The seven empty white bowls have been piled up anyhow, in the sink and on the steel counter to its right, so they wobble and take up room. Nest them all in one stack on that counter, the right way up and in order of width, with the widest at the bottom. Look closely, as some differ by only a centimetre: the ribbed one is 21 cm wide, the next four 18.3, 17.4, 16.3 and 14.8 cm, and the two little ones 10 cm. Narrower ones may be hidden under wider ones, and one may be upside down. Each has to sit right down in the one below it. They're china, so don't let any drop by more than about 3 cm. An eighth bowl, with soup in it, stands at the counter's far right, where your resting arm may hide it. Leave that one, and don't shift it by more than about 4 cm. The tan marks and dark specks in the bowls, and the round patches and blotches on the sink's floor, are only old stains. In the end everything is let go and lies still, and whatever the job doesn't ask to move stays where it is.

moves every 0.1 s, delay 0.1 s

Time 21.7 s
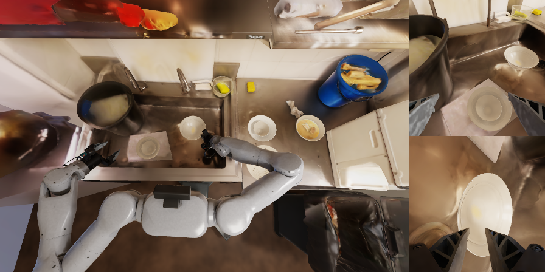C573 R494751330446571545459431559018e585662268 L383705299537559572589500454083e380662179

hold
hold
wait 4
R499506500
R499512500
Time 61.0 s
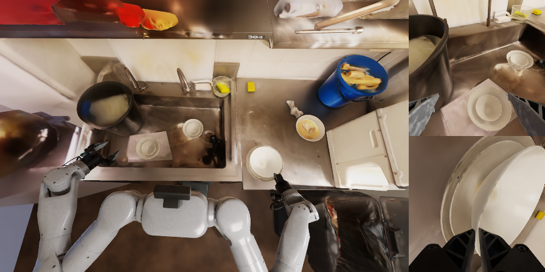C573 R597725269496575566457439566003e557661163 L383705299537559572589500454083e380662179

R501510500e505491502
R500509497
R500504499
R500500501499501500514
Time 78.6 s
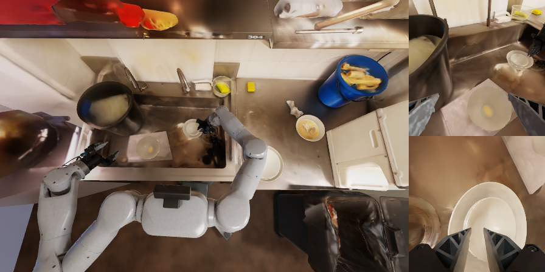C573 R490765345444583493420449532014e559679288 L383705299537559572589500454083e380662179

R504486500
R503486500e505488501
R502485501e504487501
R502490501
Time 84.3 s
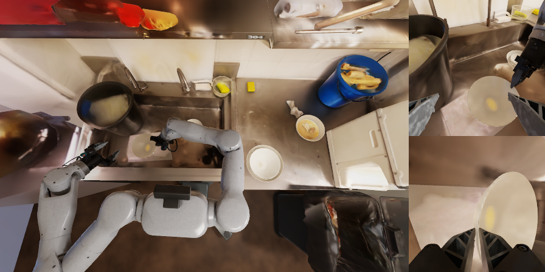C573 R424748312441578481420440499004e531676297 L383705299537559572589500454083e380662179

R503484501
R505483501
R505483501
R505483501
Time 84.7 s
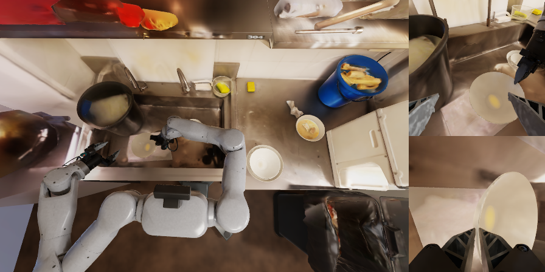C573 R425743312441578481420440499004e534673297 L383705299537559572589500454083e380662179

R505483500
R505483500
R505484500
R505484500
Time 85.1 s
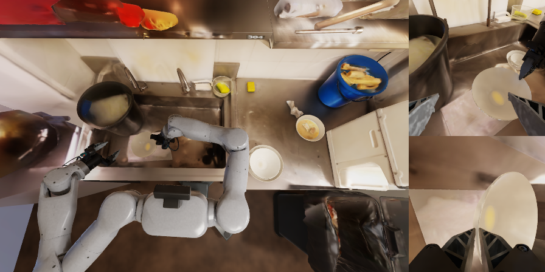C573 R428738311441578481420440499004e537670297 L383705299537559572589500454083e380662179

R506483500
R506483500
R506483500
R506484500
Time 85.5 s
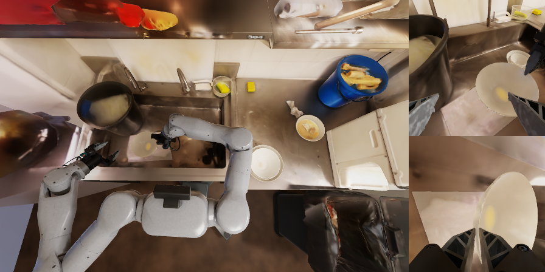C573 R430733310441578481420440499004e540667297 L383705299537559572589500454083e380662179

R506483500
R504488501
R503488501
R505486499
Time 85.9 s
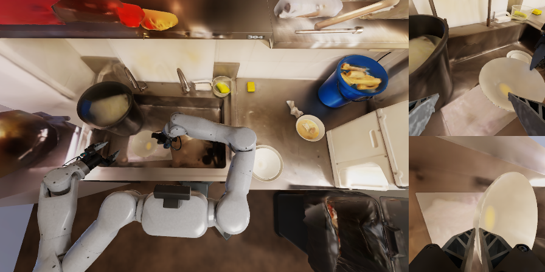C573 R433728310441578481420440499004e543665297 L383705299537559572589500454083e380662179

R505484500
R503490501
R501494501
R500496501
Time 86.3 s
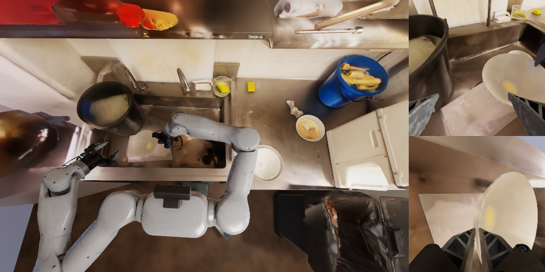C573 R434725309441578481420440499004e545663296 L383705299537559572589500454083e380662179

R499497501
R499497501
R499497501
R499497501
hold
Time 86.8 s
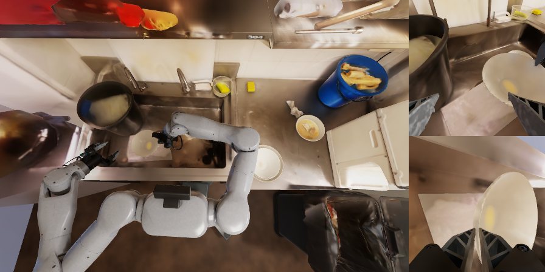C573 R434724310441578482421439499004e545663296 L383705299537559572589500454083e380662179

hold
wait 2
R502500501e503500499
R508499505500502500498e507500498
R516499511500504500498e514500495
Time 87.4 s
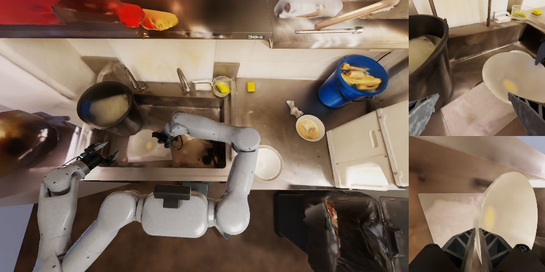C573 R435724310440578482421439499004e546663296 L383705299537559572589500454083e380662179

R525498516499506500498e520500493
R534497520499507500498e526499490
R542497523499509499498e531499486
R550496525499511499498e536499482
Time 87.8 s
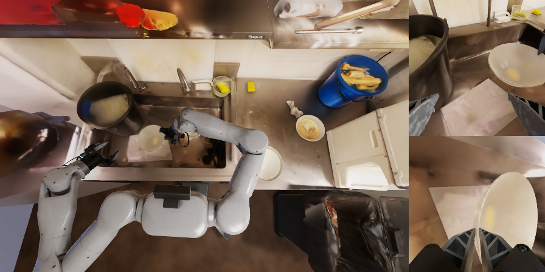C573 R446723317439578486421439506004e555663292 L383705299537559572589500454083e380662179

R557495525499512500498e540498477
R564494525499513500498e542498471
R571493522499514500498e543498466
R576492518499515500498e543498460
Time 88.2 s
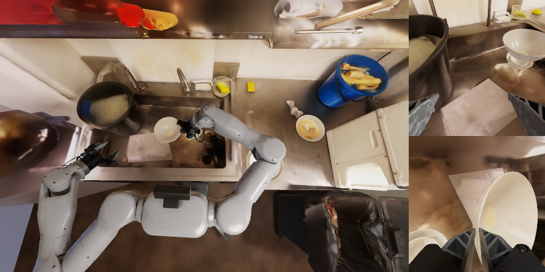C573 R469721327438578495423440520004e570662283 L383705299537559572589500454083e380662179

R580492514499516499498e542498454
R583492509500517500498e539498449
R585491502500517500498e536498442
R586491494500518500498e531498438
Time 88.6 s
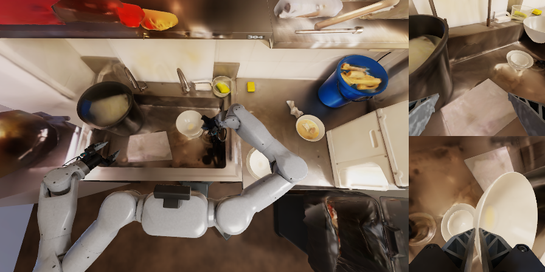C573 R501717331438578508429440537004e586661264 L383705299537559572589500454083e380662179

R585491488500518500498e525498434
R584491480500518500498e519498431
R580491474500518500498e512498429
R576491468500518499498e505498429
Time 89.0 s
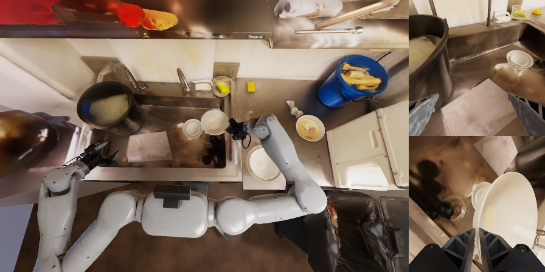C573 R534713326442578522440440553004e596661238 L383705299537559572589500454083e380662179

R571491463500519499498e498499429
R565492458501518499498e491499430
R559493455501517499498e484500433
R552494453500517499498e479500437
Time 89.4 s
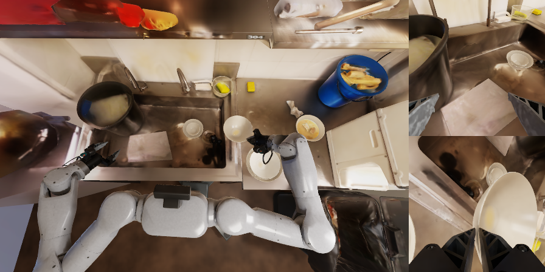C573 R561710311450579536454441566004e595660211 L383705299537559572589500454083e380662179

R546494451500516499498e474500441
R539494451500515499498e471500446
R533495453500515499498e468500451
R527496455500514499498e467500457
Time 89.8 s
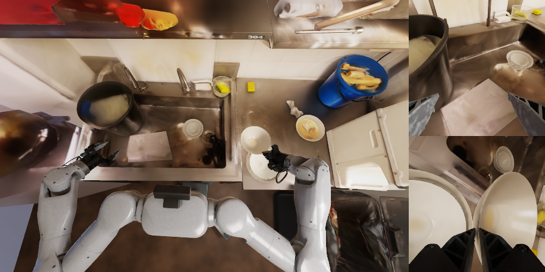C573 R579707292460579546468441574004e585660188 L383705299537559572589500454083e380662179

R522497458500513499498e467501463
R517497462500511499498e469501469
R513498466500509499498e471500475
R510498472500508500498e475500480
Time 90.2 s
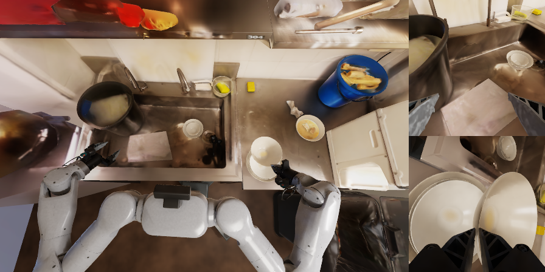C573 R587706276469580552480441578004e573660174 L383705299537559572589500454083e380662179

R507499477500507500498e480500485
R504500483500505499498e485500489
R502500490e491500494
R501500496e497500498
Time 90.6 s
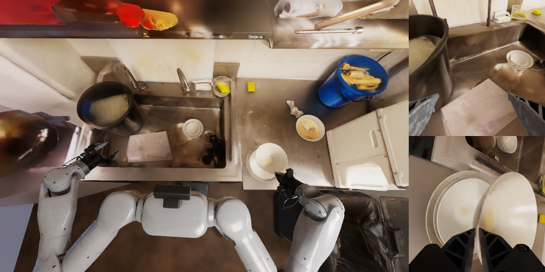C573 R590705268474580554486441580004e566660168 L383705299537559572589500454083e380662179

hold
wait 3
R500506500
R499512500
R499515500
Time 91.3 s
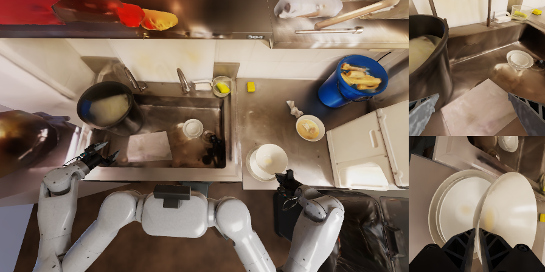C573 R591707267474580554486441580004e565661167 L383705299537559572589500454083e380662179

R498513501
R498513501
R499514501
R499515500
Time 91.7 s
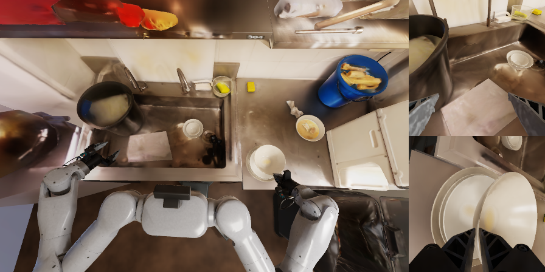C573 R591713267474580554486441580004e565665167 L383705299537559572589500454083e380662179

R499514500
R499514501e499515501
R499514501e499516502
R499514501
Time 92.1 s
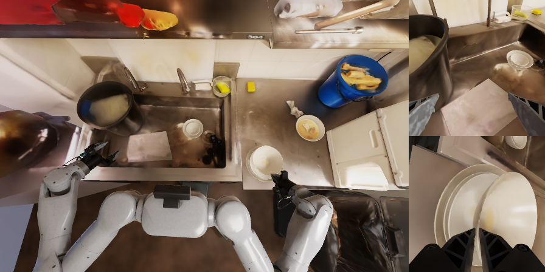C573 R590719267474580554486442580004e564669168 L383705299537559572589500454083e380662179

R499514500
R499509500
R500508501
R500511501
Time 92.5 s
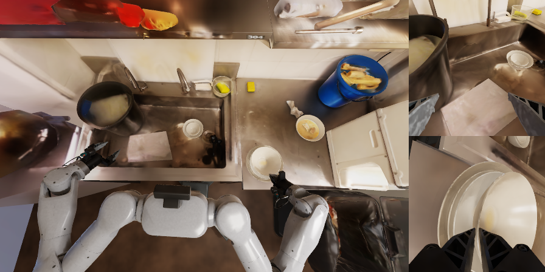C573 R590723267474580554486441580004e564673168 L383705299537559572589500454083e380662179

R500508500
R500503500
R500500501500500500514
R499499503500500500512
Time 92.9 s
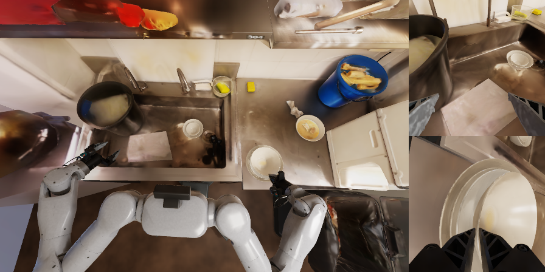C573 R590726267474580554486441580005e564674168 L383705299537559572589500454083e380662179

R499499502500500501508
hold
R501496496
R502491493
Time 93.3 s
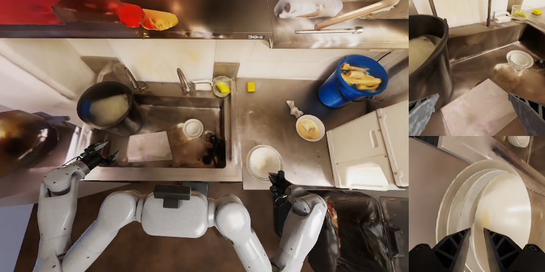C573 R590725268473579555486441579015e564674168 L383705299537559572589500454083e380662179

R503490490
R502494493
R501493495
R500489497
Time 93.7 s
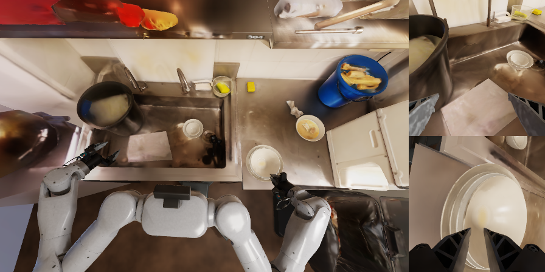C573 R590721266473579555487440579015e563671167 L383705299537559572589500454083e380662179

R501487497
R501488497
R501488497
R500487497
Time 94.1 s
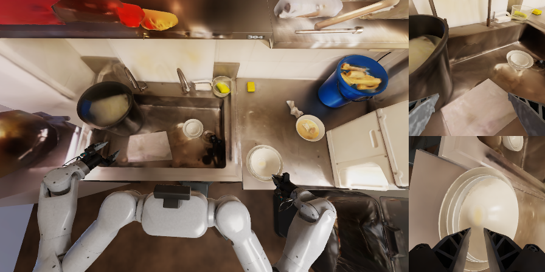C573 R590715265473579555487440579015e563668166 L383705299537559572589500454083e380662179

R500493497e500498500
R501493498e500498500
R500488500
R501487499
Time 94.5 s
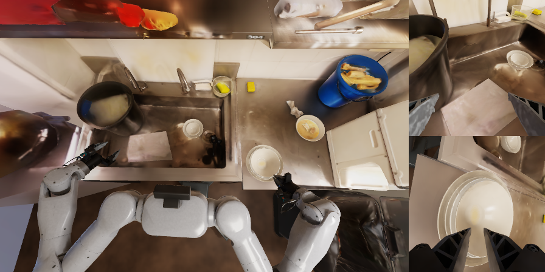C573 R590711264473579555487440579015e563666166 L383705299537559572589500454083e380662179

R501487499
R501487499
R501488499
R501492499
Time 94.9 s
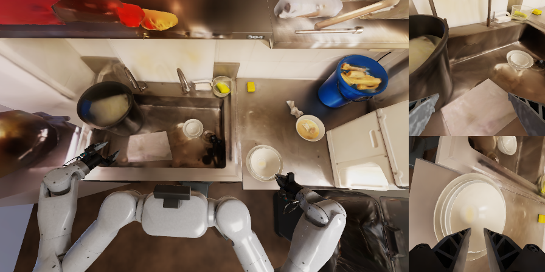C573 R590704264473579555486440579015e563662166 L383705299537559572589500454083e380662179

R501492499
R501489499
R501488499e500482500
R501494499e499486500
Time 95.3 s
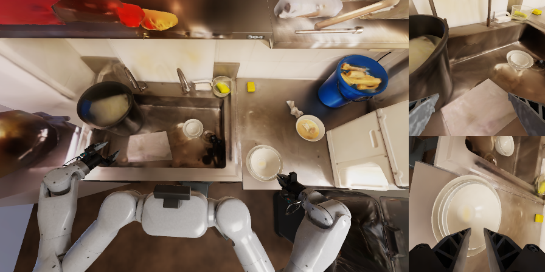C573 R590700265473579555486440579015e563659166 L383705299537559572589500454083e380662179

R502500498
R501501498
hold
hold
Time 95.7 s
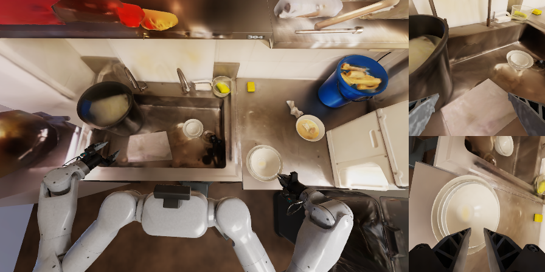C573 R590699264473579555486441579015e563656167 L383705299537559572589500454083e380662179

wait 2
R500501502e502500501
R497503509500499501500e507500504
R493505519501498504500e515501509
R489508528501497506500e522502515
R485511535501496507500e528504520
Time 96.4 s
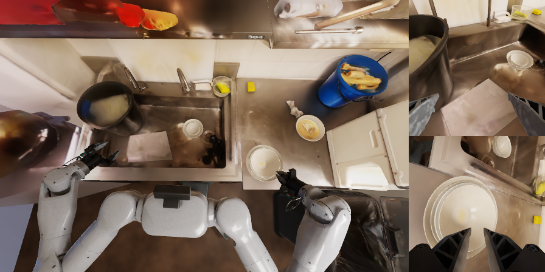C573 R589700269470578555487440579015e567656169 L383705299537559572589500454083e380662179

R480513542502494509500e532505526
R474515548502493510500e535505533
R469518552500493509500e537505539
R463521554499493509500e537506546
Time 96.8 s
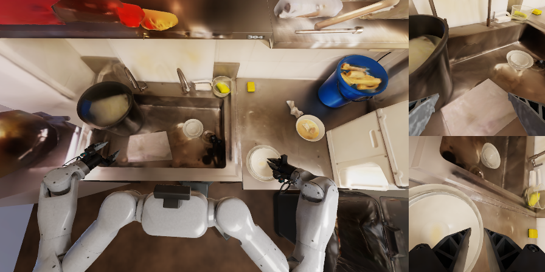C573 R580706287457572554490437577015e579658180 L383705299537559572589500454083e380662179

R456523555499492509500e535506552
R450526553498492508500e532506557
R445529551497492506500e527505563
R440532547496491504500e522505567
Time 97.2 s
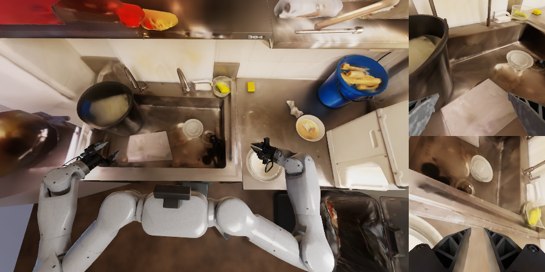C573 R563715309445568549491437577015e592660201 L383705299537559572589500454083e380662179

R436534542496490503500e515505570
R434535536497490501500e508504571
R434537530497491499500e501503570
R434539522497490497500e495503569
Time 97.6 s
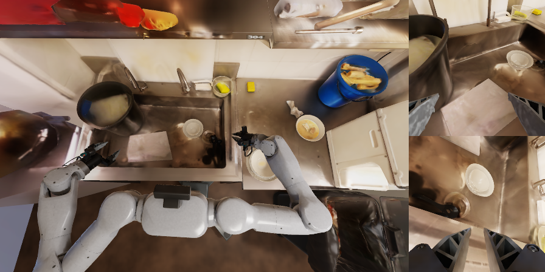C573 R538729325438568540485440579015e597661228 L383705299537559572589500454083e380662179

R437536518499490495500e489501567
R440532515501490495500e483500562
R444532508501490494500e479500557
R449530505502490493500e477500551
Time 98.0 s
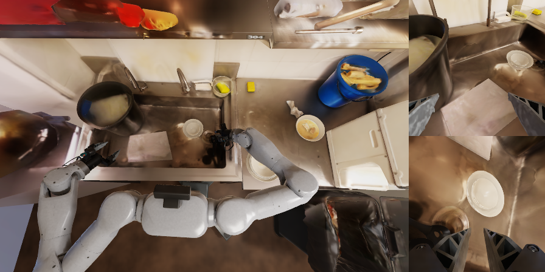C573 R515744332438572532472442577015e592662253 L383705299537559572589500454083e380662179

R454527502503490494500e475500545
R461523500503491495500e476499538
R468520499503493495500e478499531
R475515499503494495500e481499524
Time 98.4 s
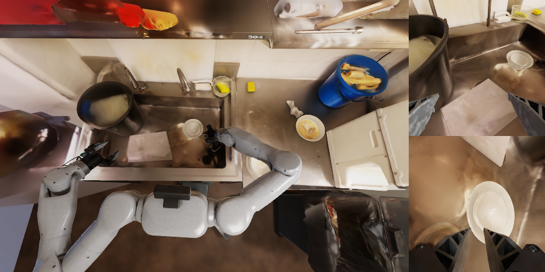C573 R498754333441575528459442570015e583662270 L383705299537559572589500454083e380662179

R482511498502495496500e486499517
R489505500502497498500e491499510
R496502501e496499504
hold
